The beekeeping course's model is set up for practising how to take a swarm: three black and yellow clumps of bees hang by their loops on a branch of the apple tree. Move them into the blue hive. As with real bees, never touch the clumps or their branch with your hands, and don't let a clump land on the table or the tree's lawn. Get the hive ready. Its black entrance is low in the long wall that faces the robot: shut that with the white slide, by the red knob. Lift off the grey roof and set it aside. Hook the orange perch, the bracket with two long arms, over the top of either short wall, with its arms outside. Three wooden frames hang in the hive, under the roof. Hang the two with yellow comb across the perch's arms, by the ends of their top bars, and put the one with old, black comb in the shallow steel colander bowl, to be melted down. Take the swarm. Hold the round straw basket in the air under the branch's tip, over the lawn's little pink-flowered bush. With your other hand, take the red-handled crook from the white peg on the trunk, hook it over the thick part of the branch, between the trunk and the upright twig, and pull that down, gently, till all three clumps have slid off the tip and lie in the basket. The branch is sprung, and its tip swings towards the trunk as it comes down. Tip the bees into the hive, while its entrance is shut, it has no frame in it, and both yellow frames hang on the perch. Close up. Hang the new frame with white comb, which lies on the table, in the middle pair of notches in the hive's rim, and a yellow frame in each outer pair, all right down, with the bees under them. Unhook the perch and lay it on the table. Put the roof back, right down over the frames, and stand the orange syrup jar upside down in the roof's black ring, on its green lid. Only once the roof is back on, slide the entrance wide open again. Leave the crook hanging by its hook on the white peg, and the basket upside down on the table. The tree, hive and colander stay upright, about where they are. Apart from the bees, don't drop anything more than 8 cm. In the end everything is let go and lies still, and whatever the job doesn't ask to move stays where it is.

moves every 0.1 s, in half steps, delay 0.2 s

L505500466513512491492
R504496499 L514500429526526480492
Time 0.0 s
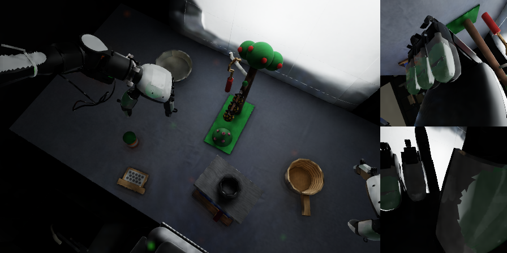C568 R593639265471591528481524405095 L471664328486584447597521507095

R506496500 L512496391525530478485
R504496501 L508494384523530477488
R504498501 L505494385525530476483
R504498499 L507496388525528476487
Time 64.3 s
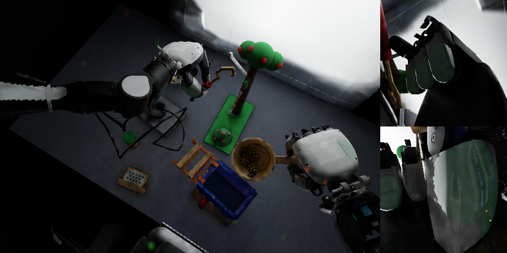C568 R558636283456587523512531406015 L511639334577562482523499597015

R468476497530478475490
R471480498529476471490
R473482499529478471490
R471484494528478473490
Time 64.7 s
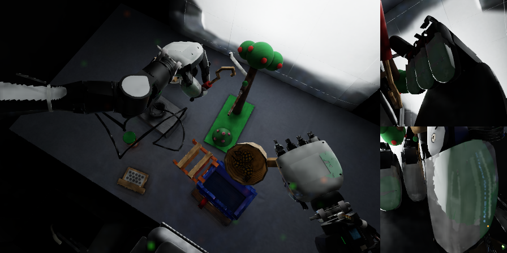C568 R552632283470588536534546418015 L511639334577562482523499597015

R467486491530476473490
R468490489529478477490
R470494487527482478490
R471494486524484480490
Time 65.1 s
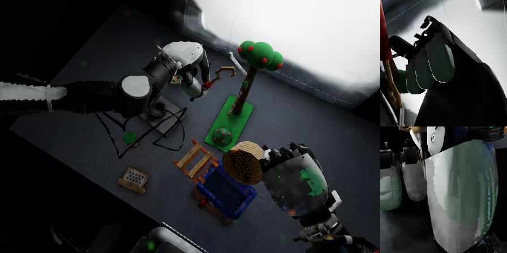C568 R548629282484583553557551436015 L511639334577562482523499597015

R468496483524482480490
R471494479526482480490
R473494478526484482490
R475494478528486483490
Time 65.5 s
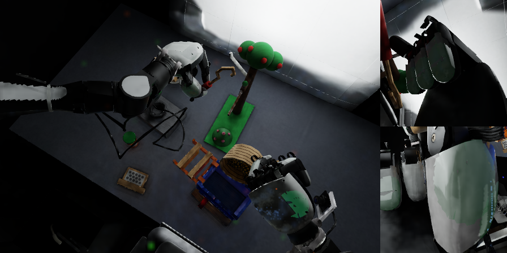C568 R543628279490576564571551451015 L511639334577562482523499597015

R475494476528486483490
R474496474527484485490
R478498473528486483490
R483502472530488483490
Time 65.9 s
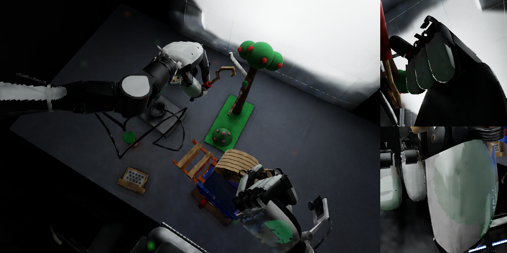C568 R538626274492563577583548470015 L511639334577562482523499597015

R483504470529488485490
R484508468530488488490
R486510469531488486490
R488516470530490488490
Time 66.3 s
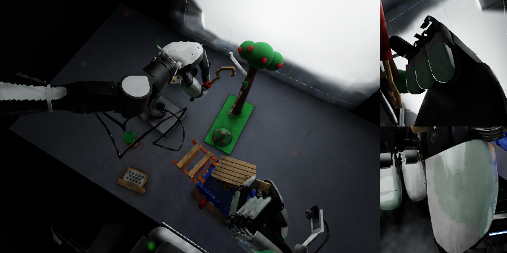C568 R535625268493544589591540487015 L511639334577562482523499597015

R490518470530492488490
R492520471530492490490
R491520473529490492490
R496516484516494496490
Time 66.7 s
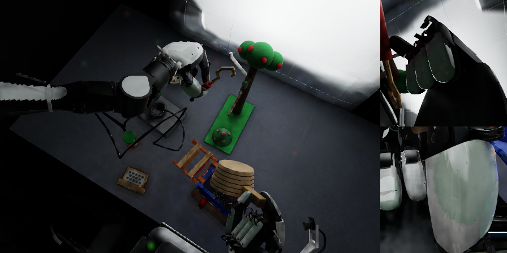C568 R533627262490523597595531502015 L511639334577562482523499597015

R499510496
L491486531490484497490
L480474565479466492490
L483474589478454483490
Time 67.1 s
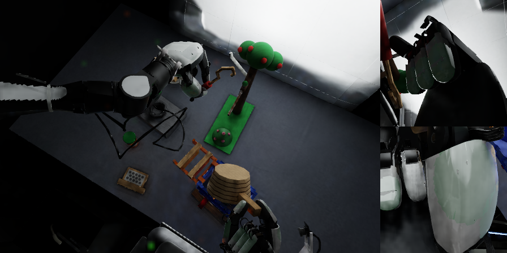C568 R532630260487517598595529507015 L511639335577562482522502598015

L487482598480448482490
L513520580494452476490
L540548559507458469490
L558588529517470476490
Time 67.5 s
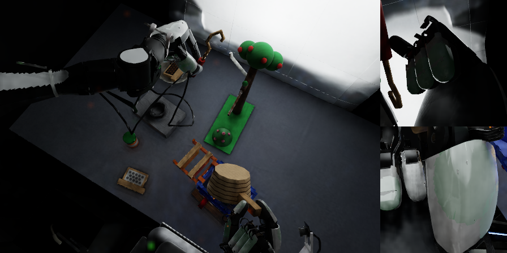C568 R532630260487517598595529507015 L508634354589545507486513598015

L573604512521472477490
L583612500522476479490
L587610493521478479490
L566578481511490489490
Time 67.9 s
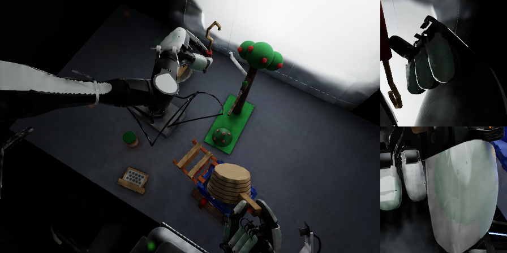C568 R532630260487517598595529507015 L516648363591522534464504593015

L544548471
L522518479
L505502497
L497498503
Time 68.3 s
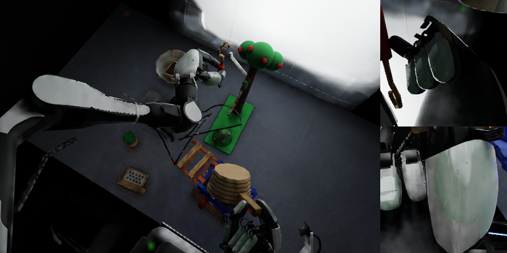C568 R532630260487517598595529507015 L525658360591516538461502592015

L497500503
hold
hold
hold
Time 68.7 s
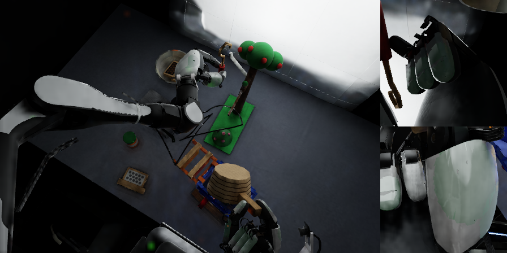C568 R532630260487517598595529507015 L524658360591516539460501592015

hold
R527488522505504505490 L512498487
R554474546507508510490 L520498472
R578480563509512505490 L528498460
R585492567509512498490 L535502448
R582528564500510485490 L531510455
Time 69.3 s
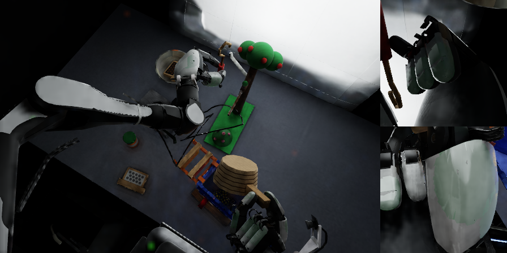C568 R539626267491513599594535504015 L525657358590516541458499591015

R574556560492510475490 L524518465
R563580551486508467490 L514524481
R555590547484508462490 L507528491
R552590544484508462490 L501522496
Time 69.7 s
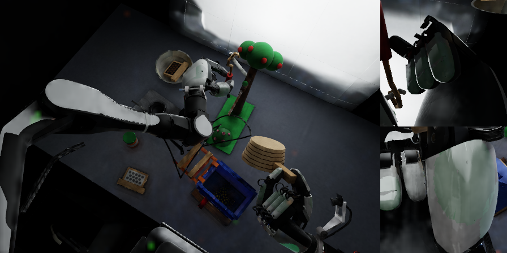C568 R556637279501519598598519496015 L530660351591516540460501592015

R550586543484508467490 L501510496
R530552527491504481490 L503504497
R513520512498502491490
R501502502
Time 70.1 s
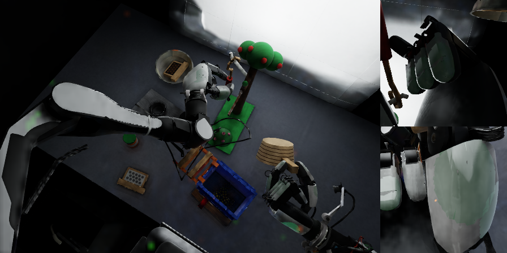C568 R564650285509527596600500491015 L530662351590516540460501592015

hold
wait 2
R498516501500500500506
R496534501
R494546498496500501500
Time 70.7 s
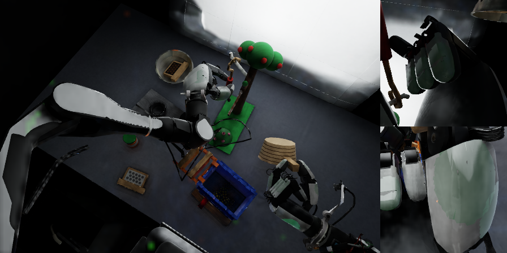C568 R563650286509526596600500491015 L531662351590516539460501592015

R493548494494500500500
R495536482489500501500
R495532472482500503500
R498540464477500502500
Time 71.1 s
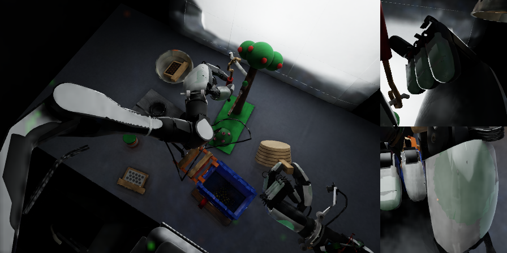C568 R562656285508526596600501491015 L531662351590516539460501592015

R498544462475500499500
R498548464473500499500
R497552466473500499500
R498554468473502499500
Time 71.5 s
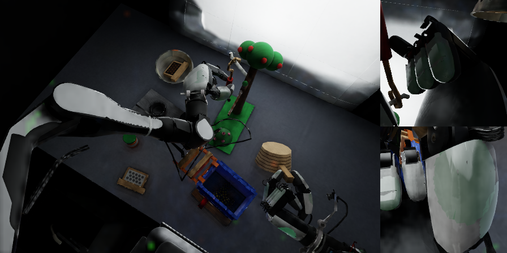C568 R562659279507536593600502492015 L531662351590516539460501592015

R500558471471502498500
R499556473474502497500
R501554475476502497500
R502554478475502499500
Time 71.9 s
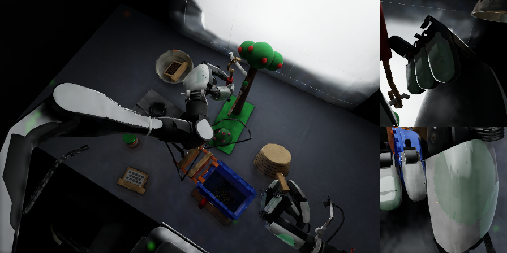C568 R562667274507549587600501492015 L531662351590516539460501592015

R502554480475502499500
R500550484480500498500
R502546486482500499500
R503542488482502499500
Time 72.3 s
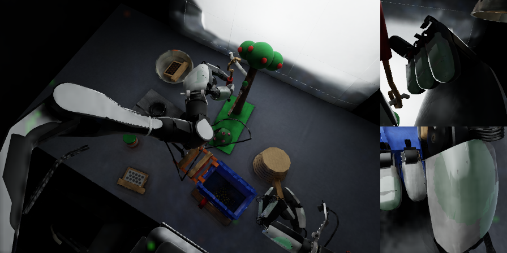C568 R561674271505560580600501492015 L531662351590516539460501592015

R503542490482502499500
R504530493488502499500
R505518497494502498500
R503512497
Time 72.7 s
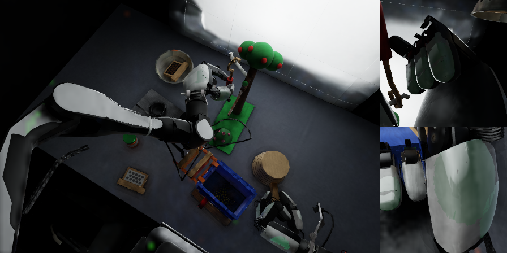C568 R560680269505566575600501493015 L531662351590516539460501592015

R503510497
R503510497
R503510497
R503508497
R503506497
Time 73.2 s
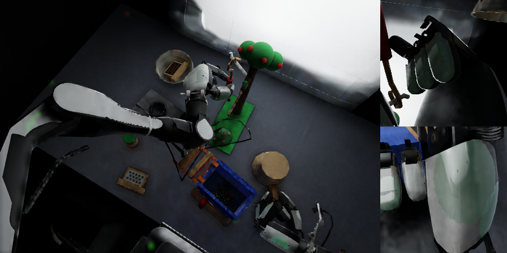C568 R560680269505567574600501493015 L531662351590516539460501592015

R503506497
hold
hold
hold
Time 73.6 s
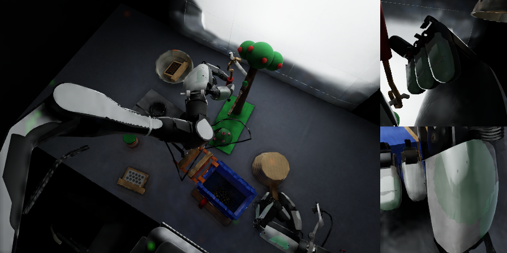C568 R560681269505567574600501493015 L531662351590516539460501592015

R502500499501500498526
R500500500500500500526
R499498502500500500518
R496492505504500501511
R499494504502500501508
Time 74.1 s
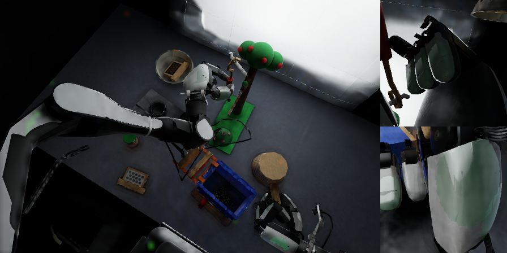C568 R561682268506568573600500492027 L531662351590516539460501592015

R499496502502500501507
R498496501502498501506
R498496501500500500505
R499496502500500500505
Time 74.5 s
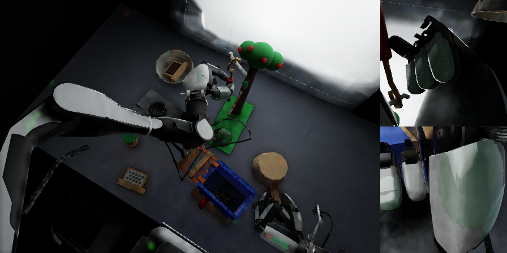C568 R561682269506568573600500492031 L531662351590516539460501592015

R498482499 L500500500500502500522
R500466500 L500500500500502500522
R502454501 L474494491500500500516
R504450501 L448490479500500500511
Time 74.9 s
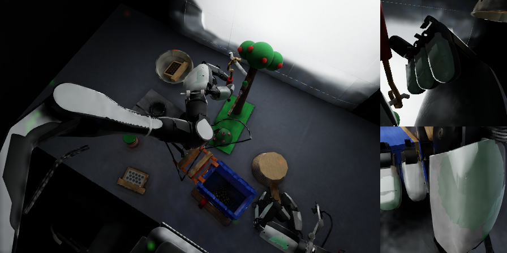C568 R560680269506568573600500491031 L531662351591516539460501592021

R502468499 L436482463503510511515
R502486499 L433472456505518520514
L444456447506528529524
L450448440509536536521
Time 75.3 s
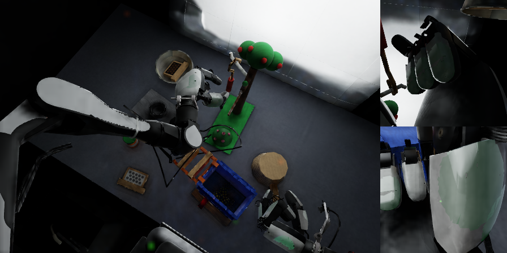C568 R562673269507568573600500491031 L522660341592524530470497595034

L453446437509540536529
L458444436507540535524
L458448436507540535530
L460452437507540533524
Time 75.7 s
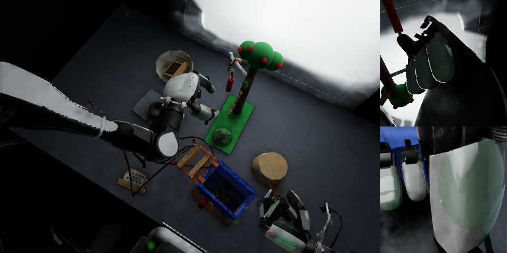C568 R562673269507568573600500491031 L515654328588547509496489599054

L460464435507538533521
L461470433507538535515
L464478430505540535515
L466480428503540534512
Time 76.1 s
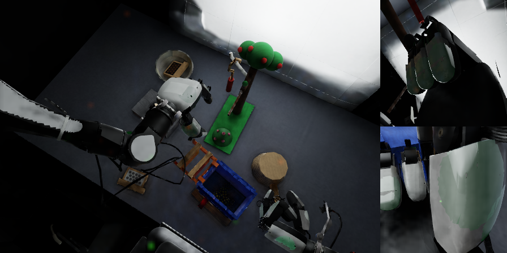C568 R562673269507568573600500491031 L508648313569571486533487594076

L467486426505540535513
L472488423503540534511
L479508436501532525510
L489524451500522515508
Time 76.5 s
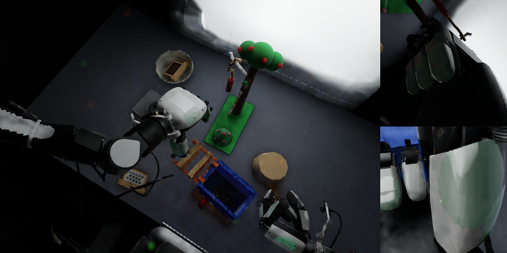C568 R562673269507568573600500491031 L502647299541587473559496580086

L491522474499512510507
L497510489499504504505
L504500495500502500505
L503500497500502500505
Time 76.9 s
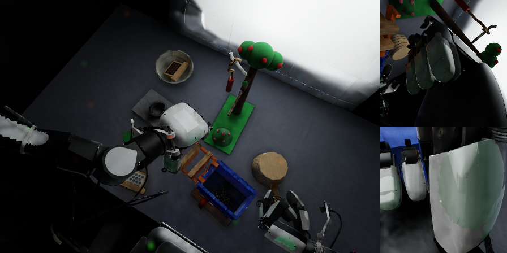C568 R562673269507568573600500491031 L500650294534589470565501576089

hold
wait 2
L500518500
L502536501500504500500
L500546500
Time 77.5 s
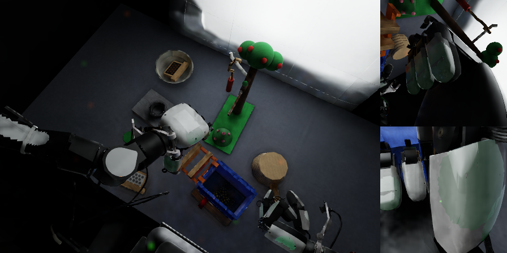C568 R562673269507568573600500491031 L501651294535589470565500576089

L498544499
L501526498499502502475
L501512498499502502475
L501502498500500500483
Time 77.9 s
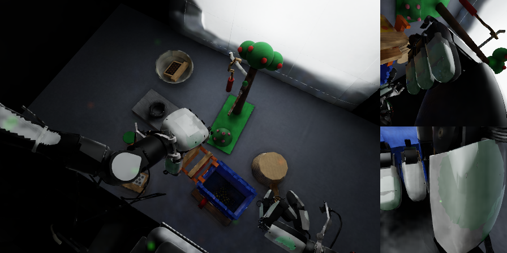C568 R562673269507568573600500491031 L501658294534589469567501575086

L500502500500500500486
L500502500500500500486
L500502500500500500486
L500472500
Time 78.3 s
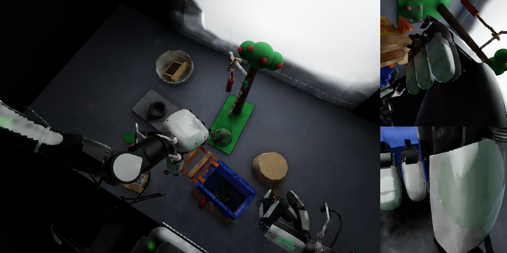C568 R562673269507568573600500491031 L501658294534589469567500575083

L500442500
L502418501
L501414504
L515414492499510496490
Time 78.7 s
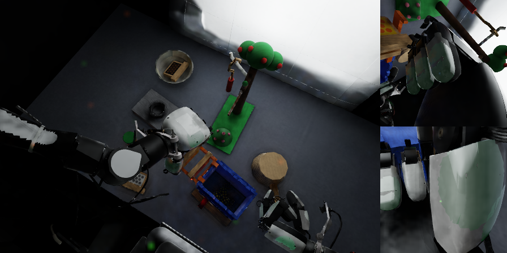C568 R562673269507568573600500491031 L501650294532590470568501574083

L529416477499526496490
L546416461496536493490
L555418453494542492490
L560448450494546492490
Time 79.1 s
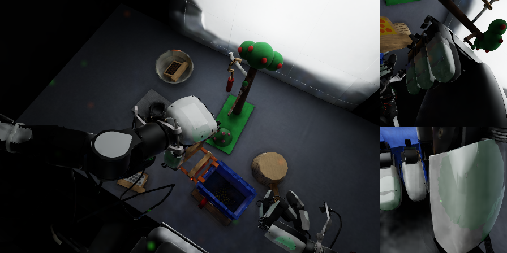C568 R562673269507568573600500491031 L504636291524591466579502562083

L565478448494548492490
L561526445495550496490
L561556445496550499490
L544568454496538501490
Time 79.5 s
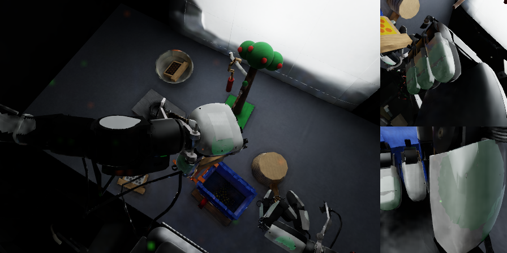C568 R562673269507568573600500491031 L515631282515590458594500533083

L531562465496526501490
L516536482500514500490
L508514492
L504500499
